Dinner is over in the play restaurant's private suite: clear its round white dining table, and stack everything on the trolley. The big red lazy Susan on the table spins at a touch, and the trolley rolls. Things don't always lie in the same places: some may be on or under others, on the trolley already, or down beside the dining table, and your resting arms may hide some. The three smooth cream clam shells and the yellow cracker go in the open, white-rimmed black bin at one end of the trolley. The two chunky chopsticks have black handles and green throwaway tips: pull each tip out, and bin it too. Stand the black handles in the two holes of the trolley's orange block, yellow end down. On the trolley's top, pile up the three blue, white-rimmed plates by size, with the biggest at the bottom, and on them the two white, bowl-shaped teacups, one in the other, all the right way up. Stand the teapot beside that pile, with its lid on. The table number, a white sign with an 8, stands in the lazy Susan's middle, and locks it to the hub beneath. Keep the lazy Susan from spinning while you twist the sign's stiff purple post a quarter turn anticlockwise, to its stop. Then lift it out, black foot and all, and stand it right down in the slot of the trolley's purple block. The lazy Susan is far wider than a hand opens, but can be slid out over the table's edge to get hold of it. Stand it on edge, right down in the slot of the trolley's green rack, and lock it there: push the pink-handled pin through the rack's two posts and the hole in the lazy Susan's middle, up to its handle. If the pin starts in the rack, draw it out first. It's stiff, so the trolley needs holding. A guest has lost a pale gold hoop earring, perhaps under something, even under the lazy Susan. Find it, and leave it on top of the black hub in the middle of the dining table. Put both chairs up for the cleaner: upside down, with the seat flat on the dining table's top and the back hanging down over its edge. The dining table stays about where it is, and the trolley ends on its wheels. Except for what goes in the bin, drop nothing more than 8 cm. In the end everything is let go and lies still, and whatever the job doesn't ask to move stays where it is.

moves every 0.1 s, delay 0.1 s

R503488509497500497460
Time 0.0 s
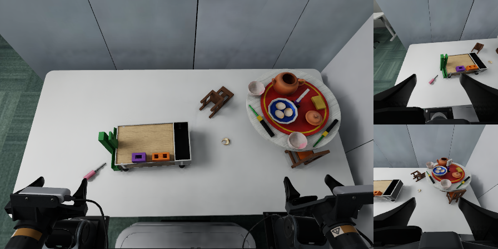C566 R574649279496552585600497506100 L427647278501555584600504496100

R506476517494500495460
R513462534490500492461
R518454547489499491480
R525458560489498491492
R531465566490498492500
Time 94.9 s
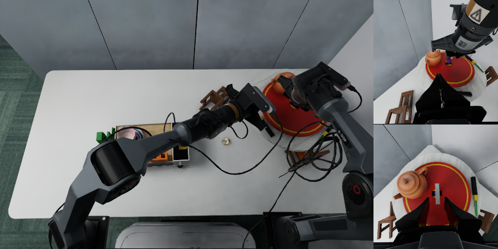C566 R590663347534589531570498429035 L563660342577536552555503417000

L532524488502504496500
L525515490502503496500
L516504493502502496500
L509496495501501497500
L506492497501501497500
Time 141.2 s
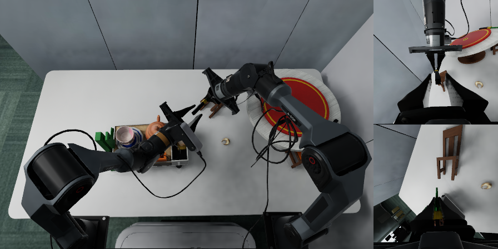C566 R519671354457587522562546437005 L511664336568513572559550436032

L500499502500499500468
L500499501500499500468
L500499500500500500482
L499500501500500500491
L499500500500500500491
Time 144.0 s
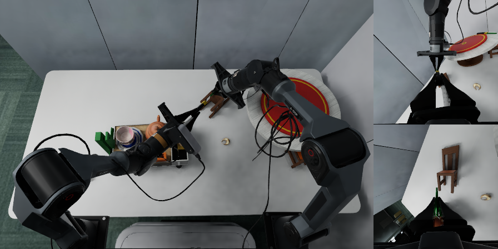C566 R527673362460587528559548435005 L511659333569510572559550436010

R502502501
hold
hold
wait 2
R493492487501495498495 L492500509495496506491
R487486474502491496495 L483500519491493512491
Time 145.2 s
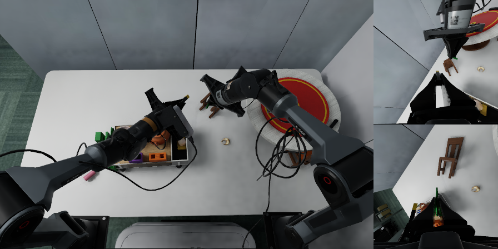C566 R519664344464589527577545456005 L497656338554542573551552432010

R460529454510473487495 L438485462469499522491
R454545469511475489495 L442490449468503521491
R451553476510476491495 L446495442467506520491
R457550480508479493495 L464514454468509516491
R464544480507481495495 L480529468470510512491
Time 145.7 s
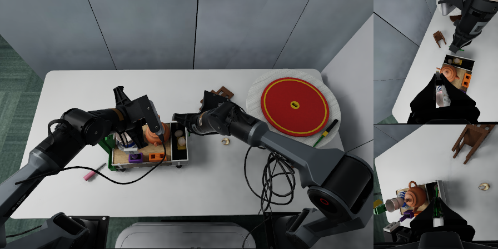C566 R501676327468591528593535493005 L474651323537580547537534414010

R478535486505488497495 L493534483476509507491
R488529491503493498495 L499533491480508504491
R496519495501497499495 L500520496487505502491
R500511496 L500509498493502501491
R501505496 L500503499496500500491
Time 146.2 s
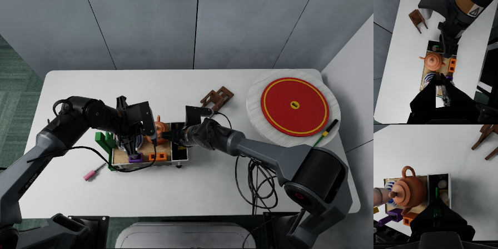C566 R493688323467590528594532508005 L471662317532592521525513404010

R501503496
R501503496499500500514
R501503496499500500510
R501503496499500500507
R500501497
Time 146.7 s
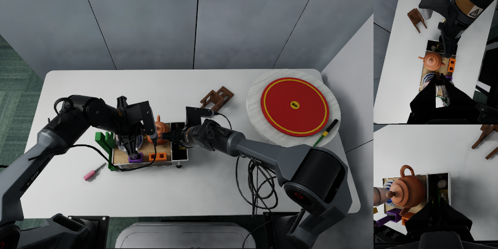C566 R493689322467590528594532508015 L471662316532593519525511404010

R500501498
hold
hold
hold
hold
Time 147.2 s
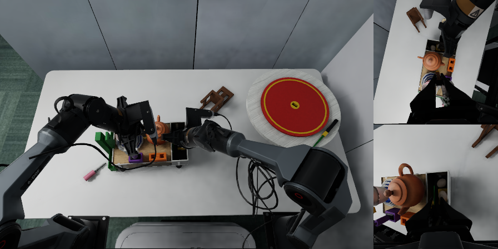C566 R493689322467590528594532508015 L471662316532593518525510404010

hold
hold
hold
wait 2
R502485501 L507490495499504501491
R505470503500501499500 L515480490498507501491
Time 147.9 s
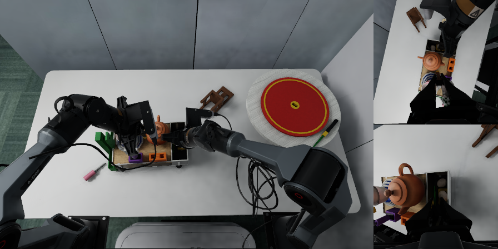C566 R493689322467590528594532508015 L471662316533593518525510404010

R527464510501505498500 L528491478495512502491
R548463517501509497500 L536508467492516504491
R567469519502512495500 L531526469493514504491
R578476517502513493500 L522533477495511504491
R582480511501513492506 L511532487498506503491
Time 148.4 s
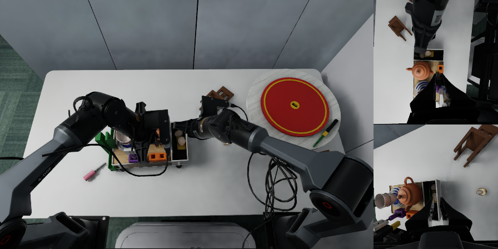C566 R507676326471590532595531500015 L482662308532595505509502400010

R583481507501514492506 L506530493499503502491
R584483500501514492500 L503519496
R584485495501515491500 L502511498
R584487491501516491500 L502505498
R585489489500516490500 L502503497
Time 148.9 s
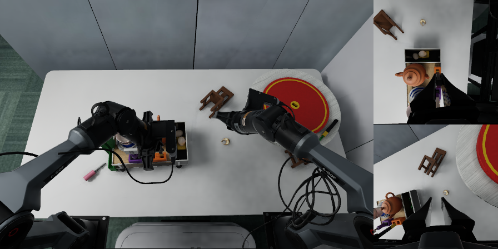C566 R539669328485591538595524481020 L483670306530595503506501400010

R586493491500518490500 L502503497
R586496493499519489500 L502504497
R586498494498521489500 L501503498
R586499494498521489500 L500502499
R585500490497521489500
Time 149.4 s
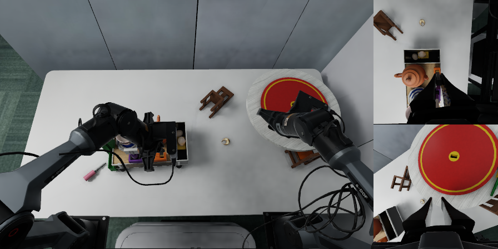C566 R572666327506592540589514456020 L484671305530595503505501400010

R584500486496521489500
R573499482495519490500
R563499480495516491500
R548498482496512493500
R537498484497509494500
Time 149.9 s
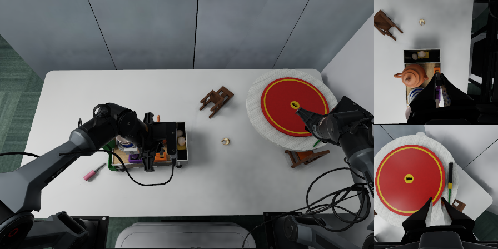C566 R601667323525591532574503433020 L484671305530595503505501400010

R523498489498506496500
R513499492498503497500
R508499494498502498500
R506499495
R505499495
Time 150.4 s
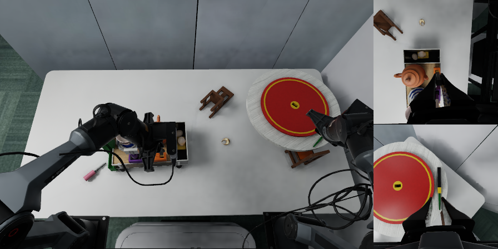C566 R607666321529591530571501429020 L484671305530595503505501400010

R505499496
R504499497
R503499498
R502499499
hold
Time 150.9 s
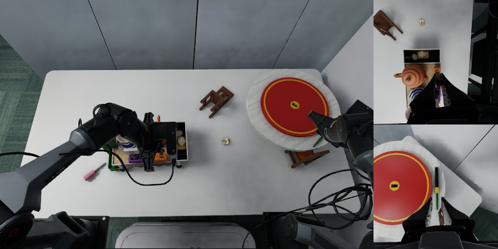C566 R609667319531591528570498429020 L484671305530595503505501400010

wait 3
L499503500
L498505501
L497506501
L497506502
L498506502
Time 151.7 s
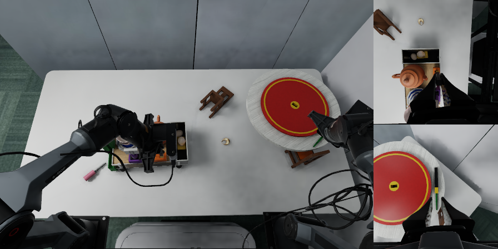C566 R609667319531591528570498429020 L484672305530595502504501400010

L499505502
L499503502
L499501502
L498500502
L498500502
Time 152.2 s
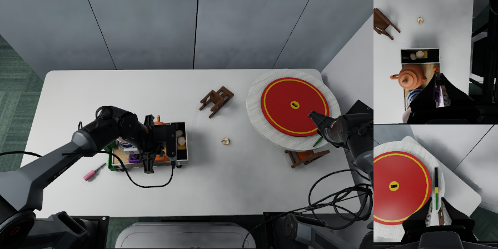C566 R609667319531591528570498429020 L484674305530595502504501400010

L498500502
L499500502
hold
hold
hold
L499500501
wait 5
L500501501
L500502501
L500503500
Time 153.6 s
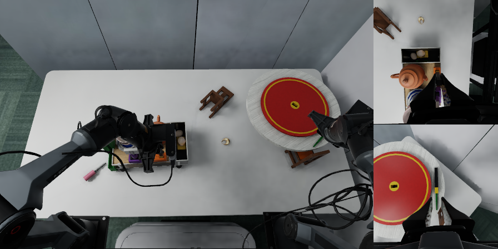C566 R609666319531591528570498429020 L483674305530595502505501400010

L500503500
L500504500
L500506500
L500508499
L500509499
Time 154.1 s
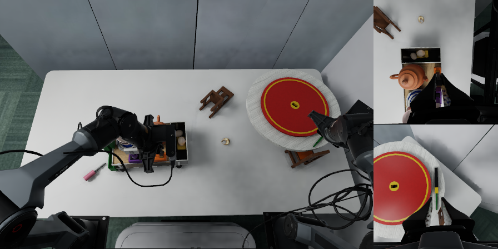C566 R609666319531591528570498429020 L483675305530595502504501400010

L500507500
L500507500
L500508499
L500507499
L500507499
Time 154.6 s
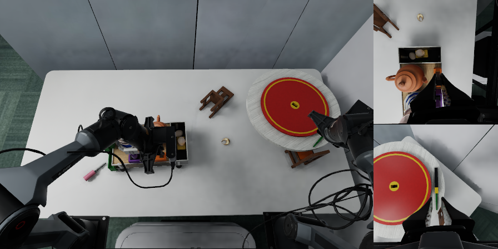C566 R609666319531591528570498429020 L483678305530595502504501400010

L500508500
L500507499
L500504499
L500502499
L500502499
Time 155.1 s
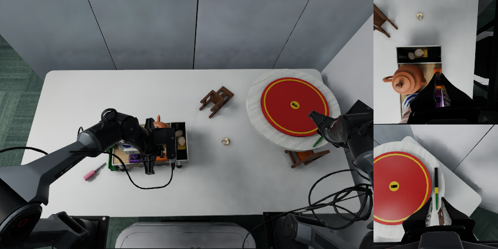C566 R609666319531591528570498429020 L483680305531595502505501400010

L499502499
L499502499
L500502499
L499502499
L500500500
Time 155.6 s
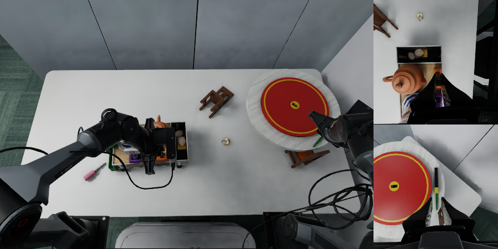C566 R609666319531591528570498429020 L483680305531595503505501400010

hold
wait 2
L500500500500500500514
L500500500500500500513
L500500500500500500510
hold
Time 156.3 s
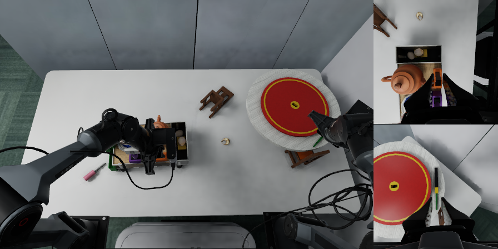C566 R609666319531591528570498429020 L483681305531595502505501400021

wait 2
R500509501
R500519501
R500525501
R500528500500499500500
R500525500
R499521500
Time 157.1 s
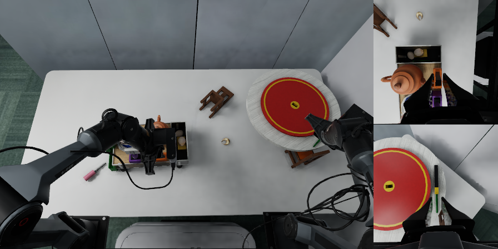C566 R609672319531590529570499428020 L483681305531595502505501400022

R499517500
R499514500
R499511500
R499508499
R499507499
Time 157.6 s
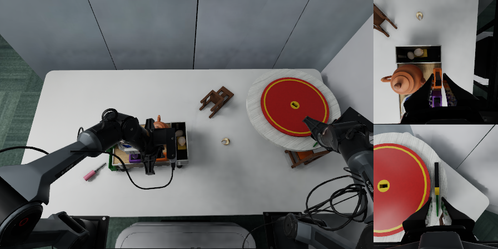C566 R609675320532590530570499429020 L483681305531595502505501400022

R499507499
R499506499
R500504499
R500502499499499500479
R500500500500499500479
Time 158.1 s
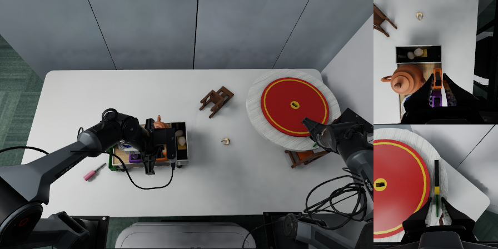C566 R609677320531590529570499429014 L483681305531595502505501400022

R500500500500500500492
hold
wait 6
R499483500 L500495500
R498467501500499500496 L500490500
R483460513503488499496 L500485500
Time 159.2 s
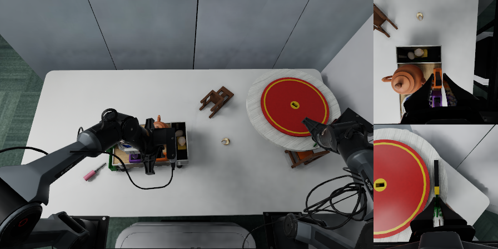C566 R609676320531590529570498429005 L484680306531595503505501400022

R466460526506477499496 L499484499
R449467535510468499496 L499483497
R442470538511465499496 L499482497498499500500
R436477537514464498496 L499484497496496499500
R434482536515463498496 L500486498494494498500
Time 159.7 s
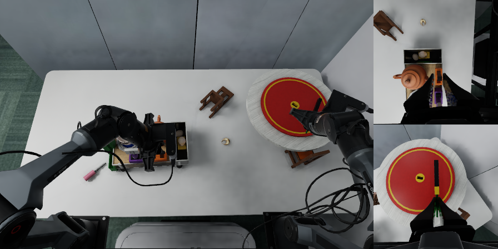C566 R594665329520588543590500457005 L484673306532595504505502400022

R430492532517463498496 L501488498493492497500
R427503526517464498496 L503488498492491495500
R423511518517464498496 L506486497489487492500
R421512512517464498496 L508482498486484490500
R420509503518464499496 L511481500481479485511
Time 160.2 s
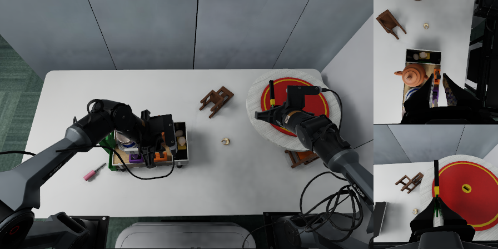C566 R565666337494576564600502507005 L485668307537593500517493402022

R419506496519464500496 L513481502478476482511
R420504485520465501496 L514483507477474480506
R421502477520465502496 L515485510476474479500
R424499467520465504495 L514486516476474478500
R427497460520467506495 L512485519477474478500
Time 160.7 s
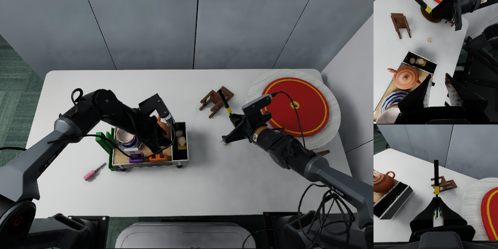C566 R533671330460561568584494554005 L489660310560580495543463418032

R438495458518470507495 L508486520478476479500
R448493458517474507495 L505487520480478480500
R463491467513481507495 L503490517483482484500
R472491472510485506495 L502492514486486487500
R484492485507492504495 L501497507490492492500
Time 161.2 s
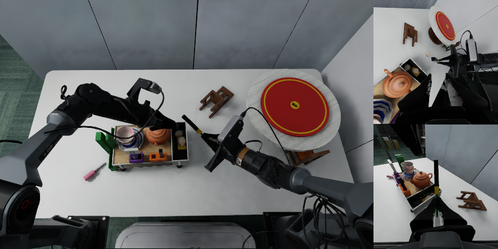C566 R513672313432544558559487580005 L491654320579561502552435445032

R492494493504496503495 L501501501493496495500
R496495498503498502495 L501504497495499497500
R498496500 L501504496496500498500
R498496500 L501504496496501499500
R498496500 L501504497497501499500
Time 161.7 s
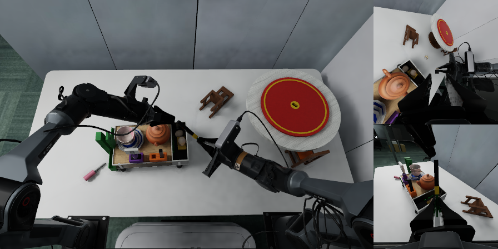C566 R510671310428540556555485582005 L491653322582557505552430451032

R499497500 L501503497497501499500
R499498500 L501502498
hold
hold
hold
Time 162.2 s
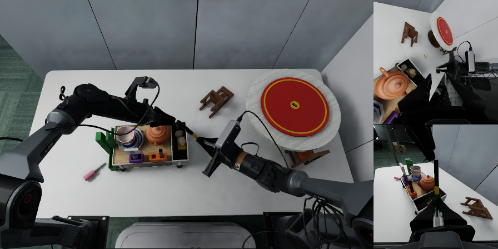C566 R510671310427539556555484582005 L492654321583556502551428453032

hold
L505503498
L510507496500500499500
L511507497
L510506499
L513507502
L516509503
L516510502
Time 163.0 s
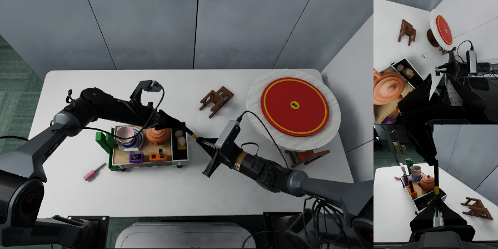C566 R510671310427539556554484582005 L495656320583555501549426454032

L514508502
L510506502
L508504502
L505502502
L503501501
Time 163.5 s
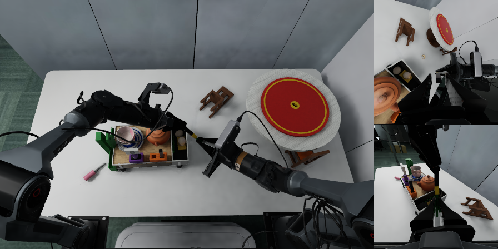C566 R510671310427539556554484582005 L499659320583555502550426454032

L502500501
L502500501
L502500501
hold
L501500501501500500468
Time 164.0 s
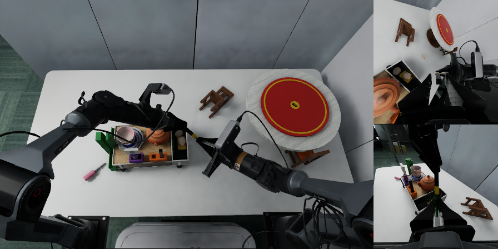C566 R510671310427539556554484582005 L500659320583555502550427454032

L500500501501500500468
L500499501501500500482
L500500500500500500491
L500500500500500500491
L500500500500500500491
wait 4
R503505500498501498495 L498497504501498500491
R506511500497502496495 L496495508502497499491
R508517500495502494495 L494493511502496499491
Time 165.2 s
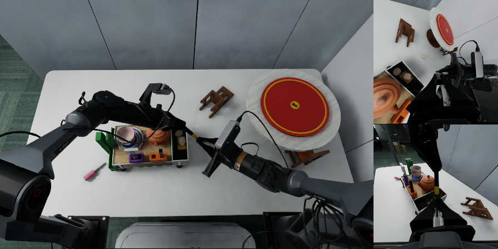C566 R510671310427539556555484582005 L500659320583556503550427453010

R509521499494502493495 L493491513503495499491
R511525497493502492495 L492489514503495498491
R512529496492502491495 L490487516504494498491
R513528494493501492495 L490485515504495498491
R512520495496501495495 L492484511503497499491
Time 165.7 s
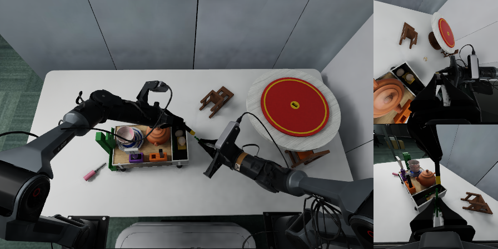C566 R512676310430545555555485582005 L498659323583555506551428454010

R510513496498500497495 L492485508
R508510497 L492486506
R505506498 L494489502
R503504499 L496491500
R502503499 L498492499
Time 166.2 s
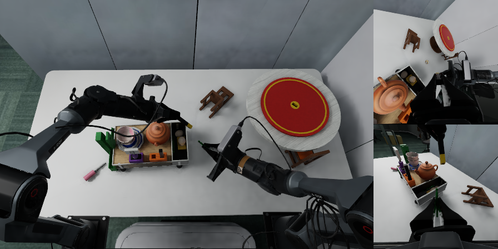C566 R515680308432549555556486582005 L496656326583555510552428454010

R502503499 L498493500
R502503499 L498493500
R501503499 L498493500
R501502499 L498494499
L499496499
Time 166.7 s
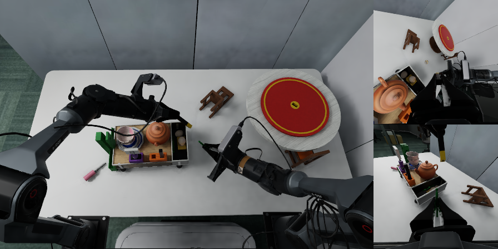C566 R515680308432549554555486582005 L496655326583554510552428454010

hold
hold
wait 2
R496494511495505499496 L491497489503503502491
R492487522490509497496 L482494478505506504491
R488486533482517497495 L471495459509510508491
